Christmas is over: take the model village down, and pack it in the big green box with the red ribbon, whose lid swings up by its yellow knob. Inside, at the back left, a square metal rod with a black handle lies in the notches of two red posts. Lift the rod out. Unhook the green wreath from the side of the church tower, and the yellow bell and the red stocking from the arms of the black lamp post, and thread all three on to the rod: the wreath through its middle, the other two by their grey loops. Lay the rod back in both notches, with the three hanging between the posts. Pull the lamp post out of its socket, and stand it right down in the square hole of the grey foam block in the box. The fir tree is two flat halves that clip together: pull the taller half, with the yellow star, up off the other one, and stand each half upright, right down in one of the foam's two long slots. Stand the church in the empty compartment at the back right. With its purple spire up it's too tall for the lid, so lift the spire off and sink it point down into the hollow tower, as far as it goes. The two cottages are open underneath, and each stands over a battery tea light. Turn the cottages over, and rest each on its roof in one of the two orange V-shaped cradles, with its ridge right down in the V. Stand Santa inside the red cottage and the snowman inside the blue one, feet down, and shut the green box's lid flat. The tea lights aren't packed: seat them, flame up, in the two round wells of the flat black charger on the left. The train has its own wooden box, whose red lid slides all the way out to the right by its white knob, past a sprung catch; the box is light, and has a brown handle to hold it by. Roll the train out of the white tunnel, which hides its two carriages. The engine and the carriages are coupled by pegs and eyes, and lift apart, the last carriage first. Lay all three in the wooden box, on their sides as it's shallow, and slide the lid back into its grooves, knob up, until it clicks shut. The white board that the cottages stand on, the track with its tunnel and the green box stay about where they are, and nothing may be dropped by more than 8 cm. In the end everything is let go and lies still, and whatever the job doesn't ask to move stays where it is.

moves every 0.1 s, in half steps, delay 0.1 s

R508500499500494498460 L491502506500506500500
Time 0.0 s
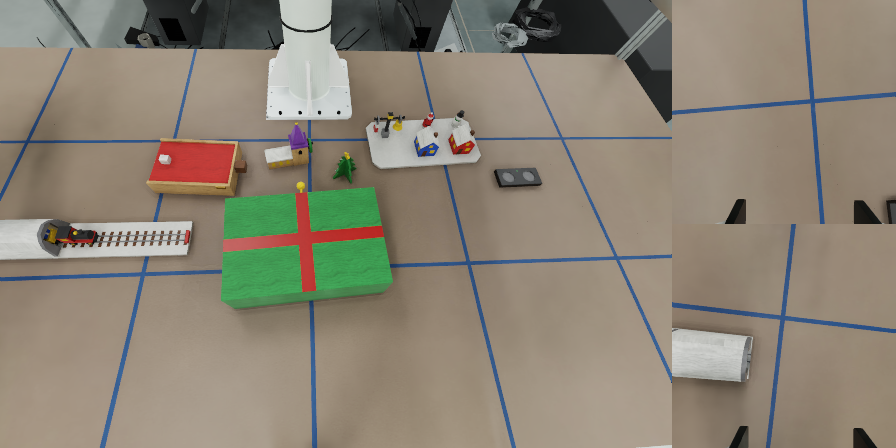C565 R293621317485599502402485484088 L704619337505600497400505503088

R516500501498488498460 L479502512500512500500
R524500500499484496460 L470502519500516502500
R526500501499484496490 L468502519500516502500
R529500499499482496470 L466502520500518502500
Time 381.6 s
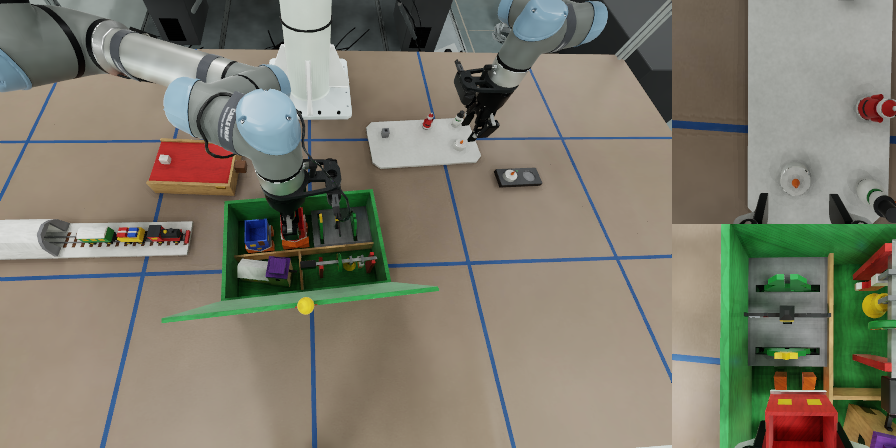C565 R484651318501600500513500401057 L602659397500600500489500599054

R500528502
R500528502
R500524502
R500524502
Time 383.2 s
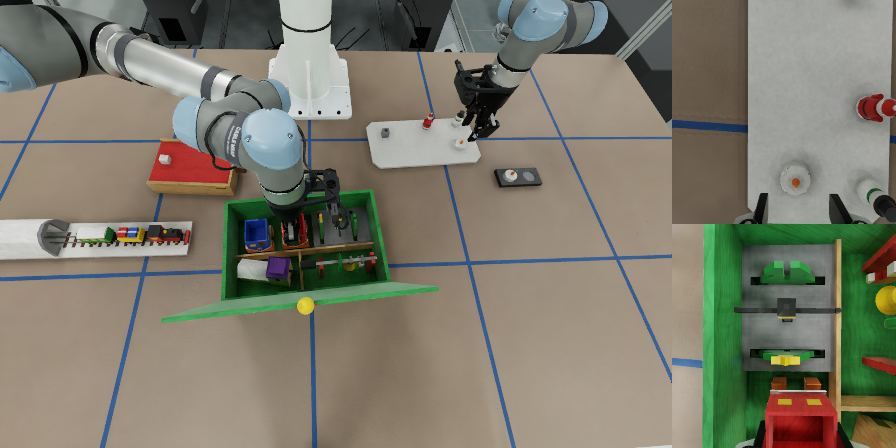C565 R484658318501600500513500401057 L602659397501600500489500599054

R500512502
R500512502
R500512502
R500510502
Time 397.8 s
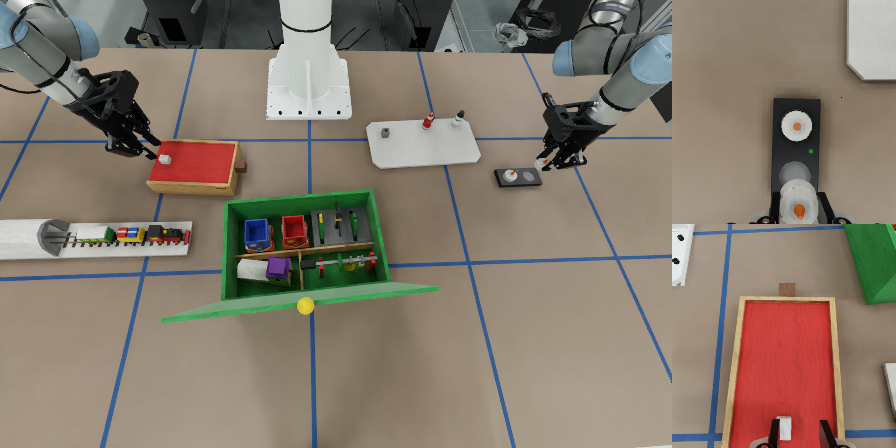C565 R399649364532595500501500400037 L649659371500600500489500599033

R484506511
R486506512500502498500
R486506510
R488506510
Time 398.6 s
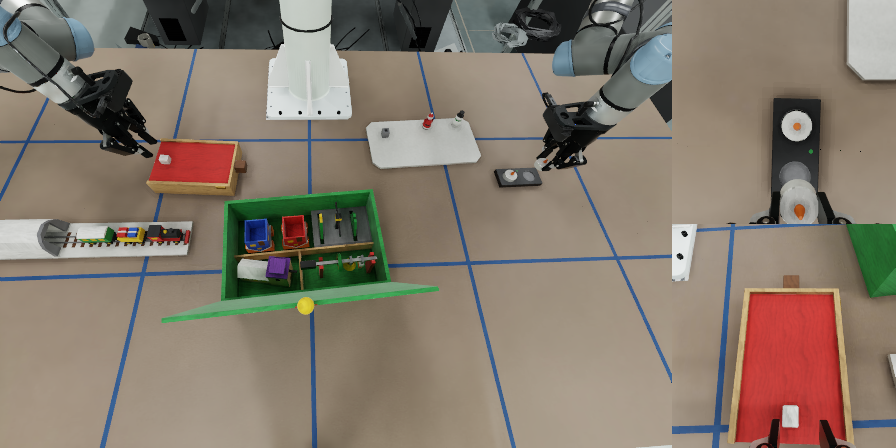C565 R395650365533594500500500400037 L649659371500600500489500599033

R493504507
R493504507
R493504505
R493504505
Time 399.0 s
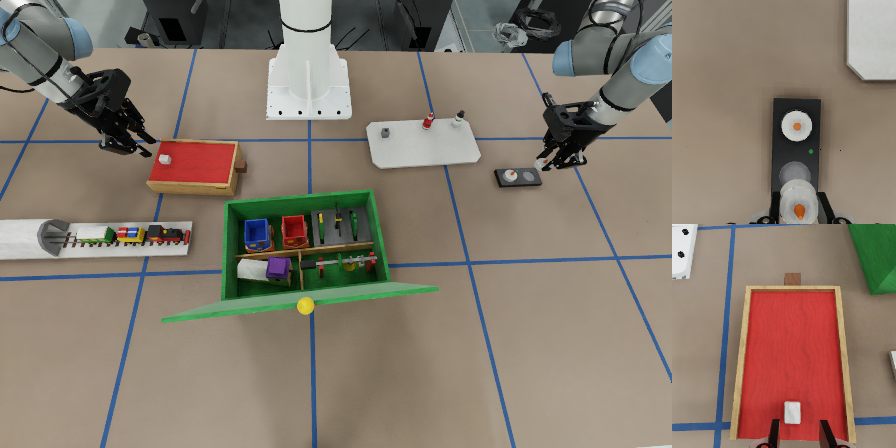C565 R394651366533594499500500400037 L649659371500600500489500599033

R493504505500500498500
R493504505
R493504505
R493502507
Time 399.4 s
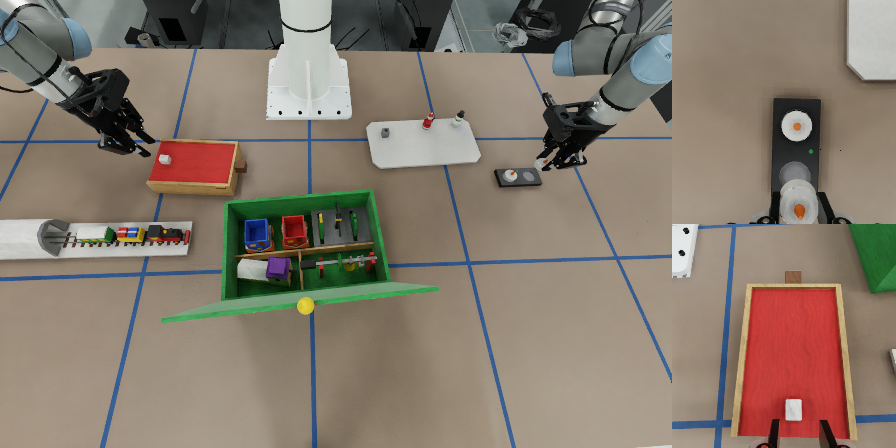C565 R394651366534594499500499400037 L649659371500600500489500599033

R493502507
R495502505
R497502504
hold
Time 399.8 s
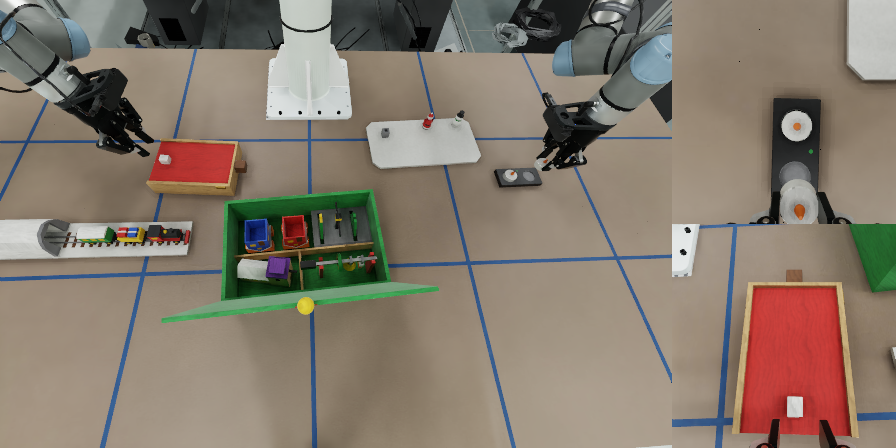C565 R393651367534594499500499400037 L649659371500600500489500599033

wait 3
L500510500
L502518500
L502526500
L502530498
L502532498
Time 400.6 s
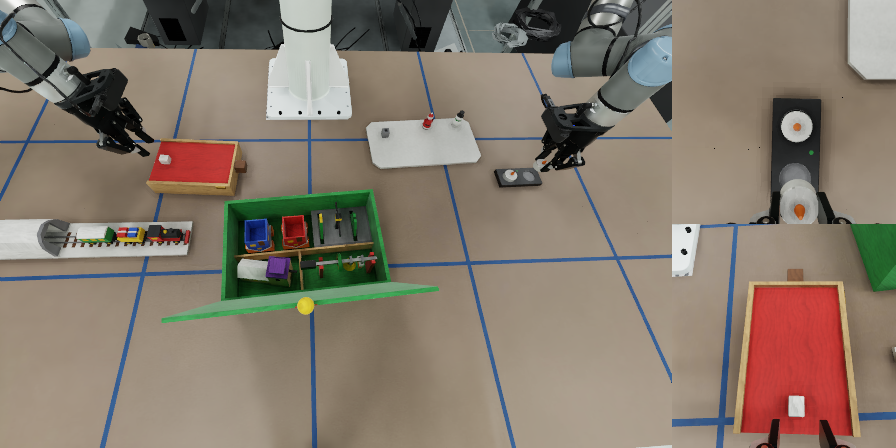C565 R393651367534594500500500400037 L649661371500600500489500599033

L502528498
L502526500
L500524500
L500522500
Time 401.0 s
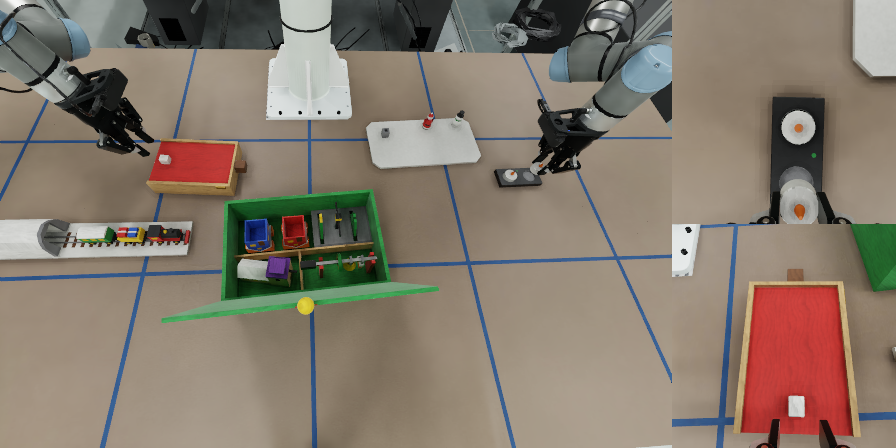C565 R393651367534594500500500400037 L650664371500600500489500599033

L500522500
L500520500
L502518500
L502516500
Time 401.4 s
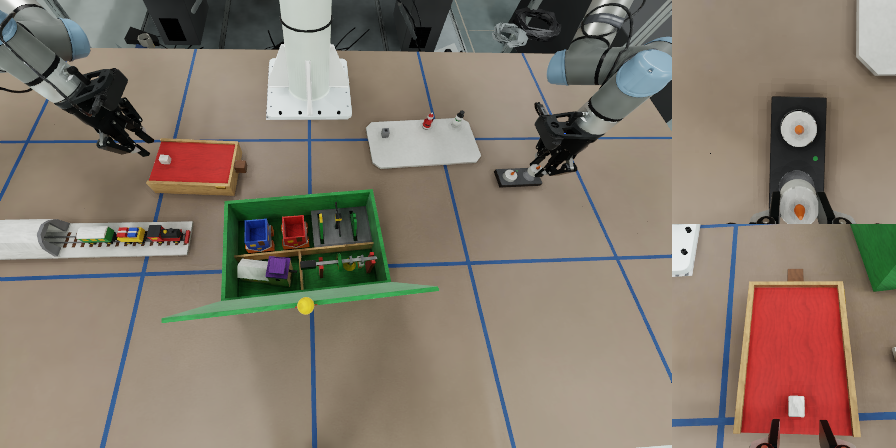C565 R393651367534594500500500400037 L649666371500600500489500599033

L502512500
L500512500
L500510500
L500510500
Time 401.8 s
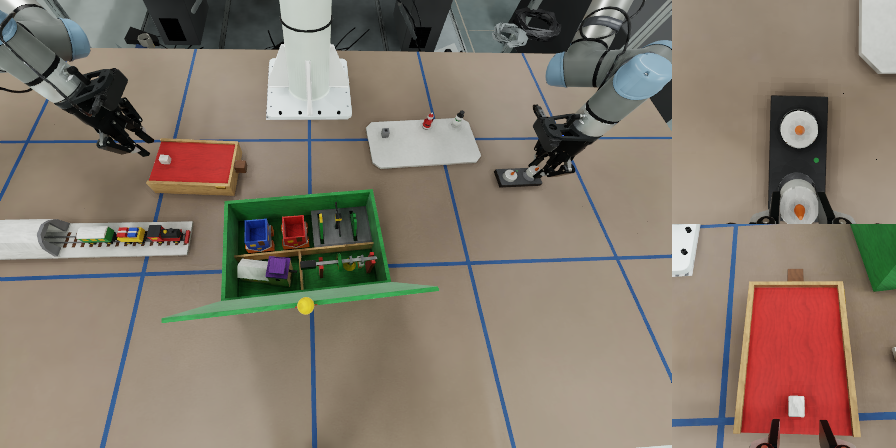C565 R393651367534594500500500400037 L649668371500600500489500599033

L500510500
L502510498
L502510498
L502510498
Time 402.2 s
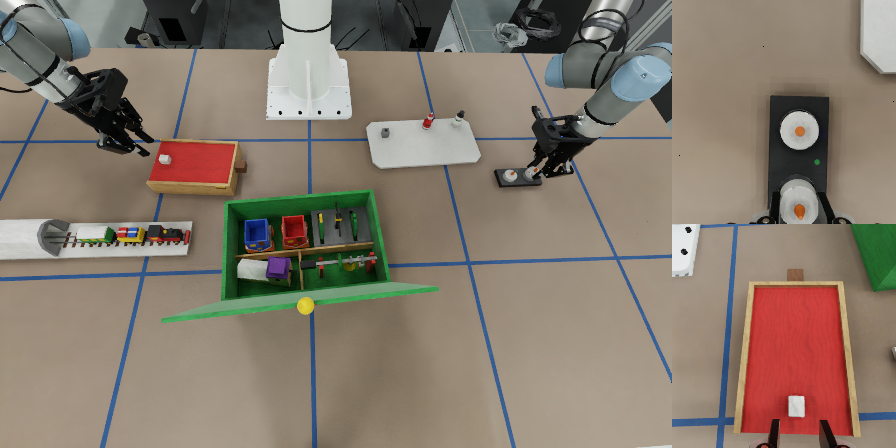C565 R393651367534594500500500400037 L649669371500600500489500599033

L500510500
L500510500
L500510500
L500510500
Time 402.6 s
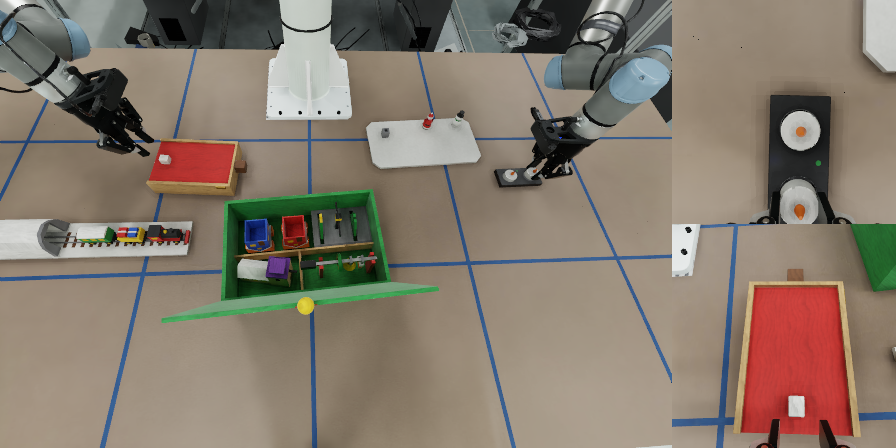C565 R393651367534594500500500400037 L649670371500600500489500599033

L500510500
L502508500
L502506500
hold
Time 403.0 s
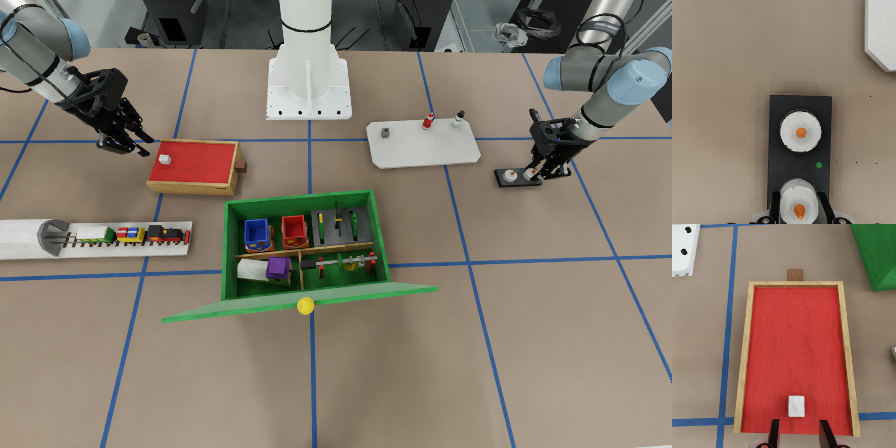C565 R393651367534594500500500400037 L649671371500600500489500599033

hold
hold
hold
L500500500500500498514
L500500500500500498514
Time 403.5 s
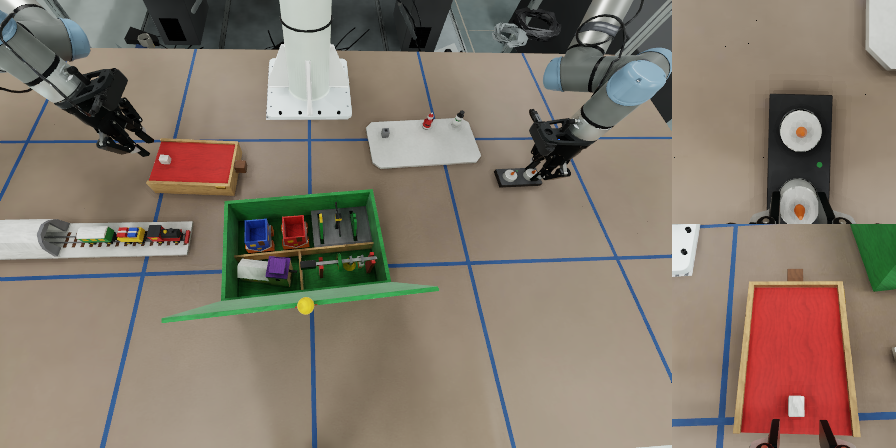C565 R393651367534594500500500400037 L650671371500600500489500599033

L500500500500500498514
L498498500500500500514
L498498500500500500514
hold
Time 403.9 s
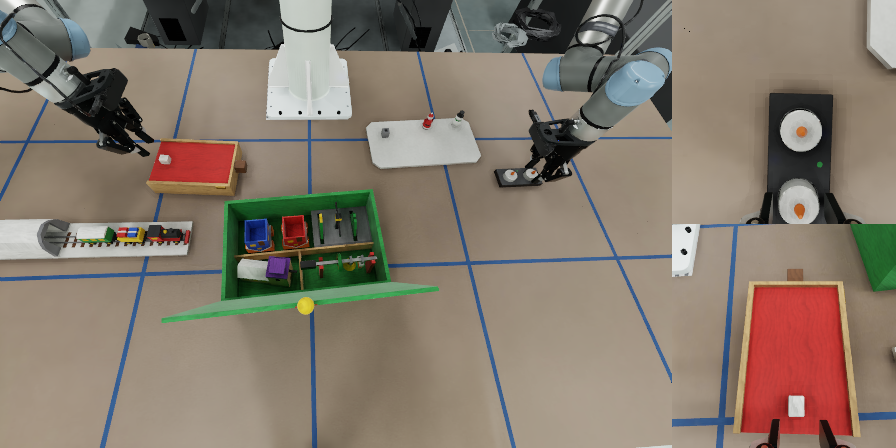C565 R393651367534594500500500400037 L650671371501600500489500599047

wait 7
L500472500
L500444500
L475422516500500500491
L449408533500500500491
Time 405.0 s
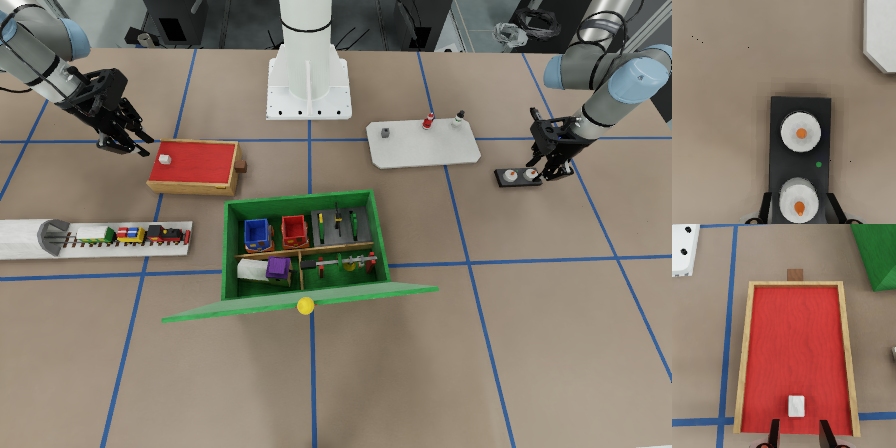C565 R393651367534594500500500400037 L649667371500600500489500599047

L442426540500500500491
L442446540
L446468537
L453482532
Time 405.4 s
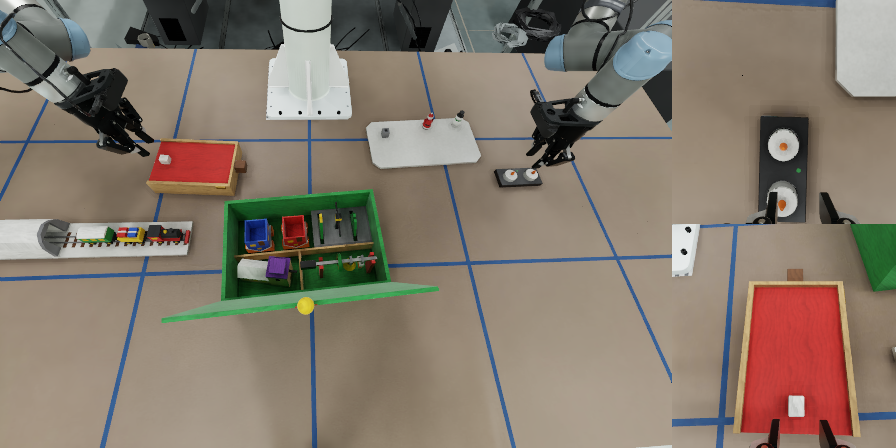C565 R393651367534594500500500400037 L642659376500600500489500599038

L456490530
L458494529
L458496529
L463496526
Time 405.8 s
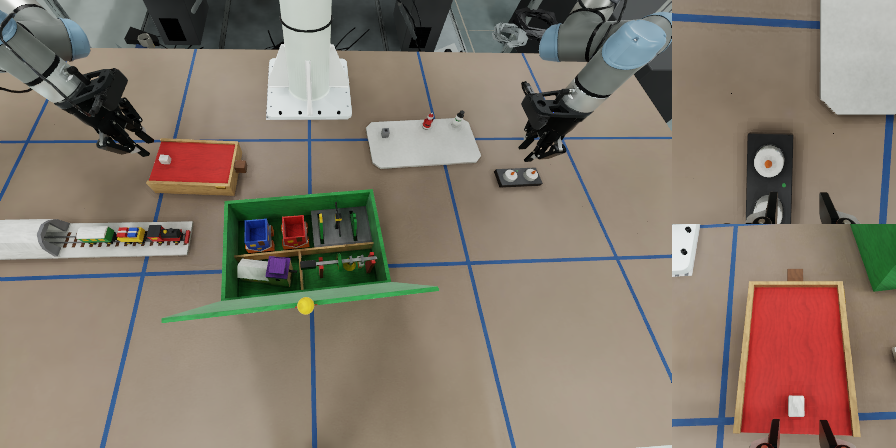C565 R393651367534594500500500400037 L637657379500600500489500599038

L463496526
L463496526
L462496528
L460496527
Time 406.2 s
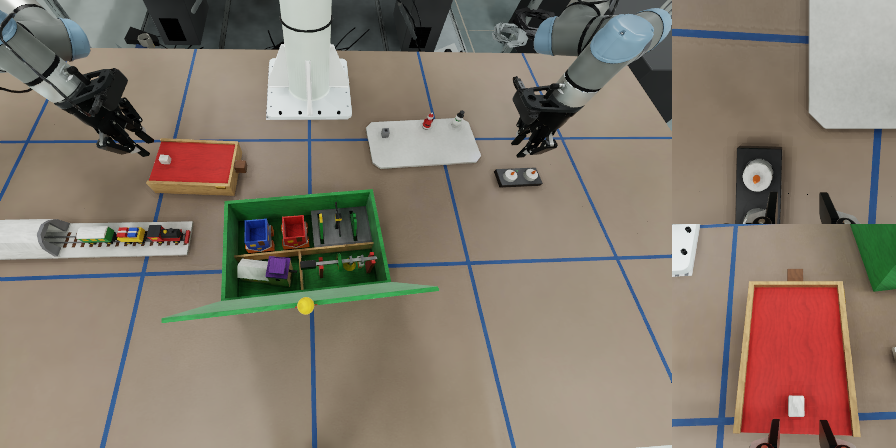C565 R393651367534594500500500400037 L632657382500600500489500599038

L460496529
L460496529
L460496529
L463498526
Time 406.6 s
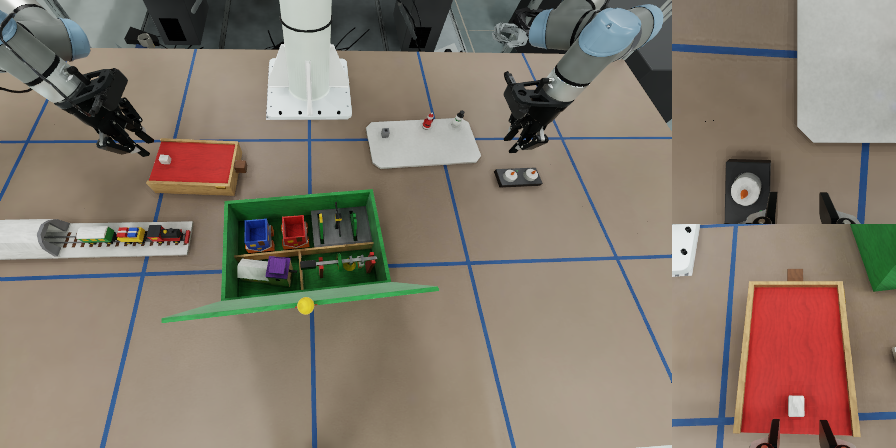C565 R393651367534594500500500400037 L627656385500600500489500599038

L463498526
L463498526
L463496526
L460496527
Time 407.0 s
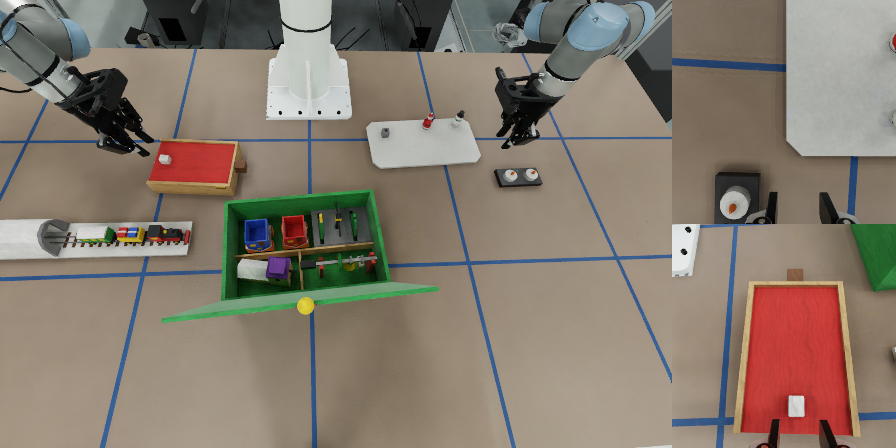C565 R393651367534594500500500400037 L622656388500600500489500599038

L460496527
L460496529
L460496529
L465496526
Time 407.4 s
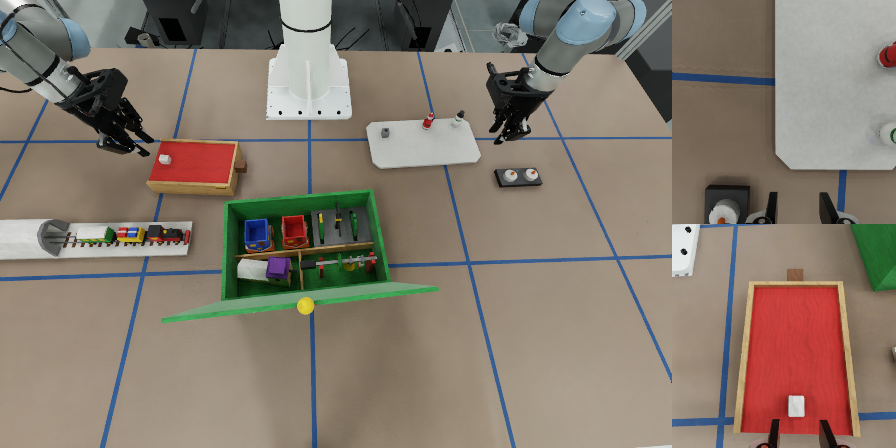C565 R393651367534594500500500400037 L617655391500600500489500599038

L465496526
L463496526
L463496526
L460496527
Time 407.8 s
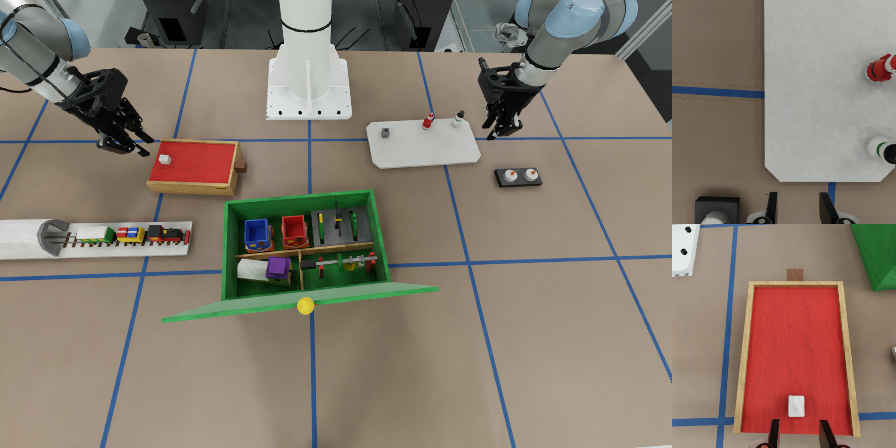C565 R393651367534594500500500400037 L613655394500600500489500599038

L460496527
L458496527
L458496527
L461498525
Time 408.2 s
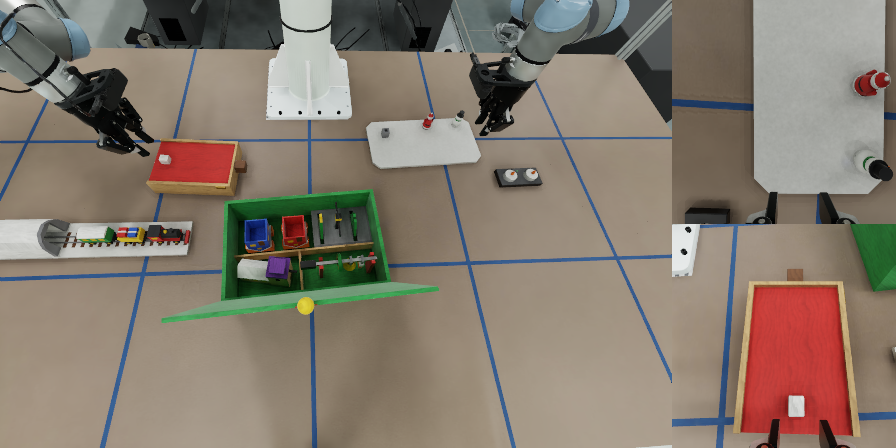C565 R393651367534594500500500400037 L608654397500600500489500599038

L461498525
L461496525
L459496525
L458496527
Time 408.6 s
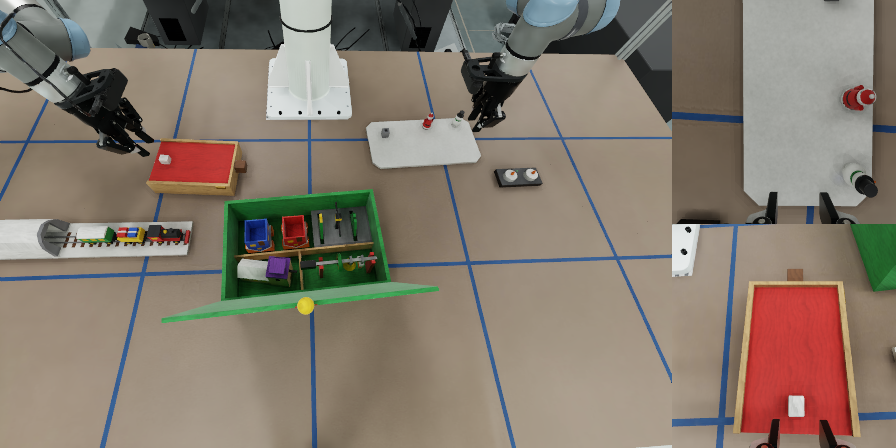C565 R393651367534594500500500400037 L604654400500600500489500599038

L458496527
L456496527
L456496527
L461496525
